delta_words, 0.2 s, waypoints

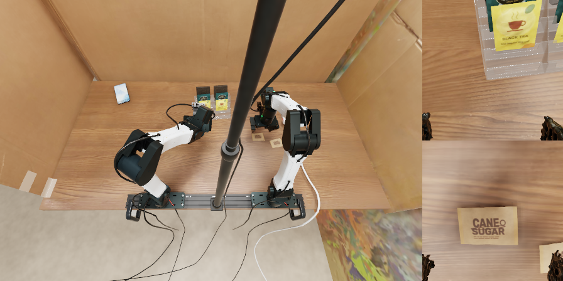R 269 829 521, 2 100 0, 100 -2 4, 79. L -59 770 536, -5 67 74, 100 8 -1, 76. Camera 899, 1 88 48, 100 -1 0

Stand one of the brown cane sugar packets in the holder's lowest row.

R right 0 open 1 L left 48 up 16 near 52 tipnear 7 cw 7 tipright 2 open 1
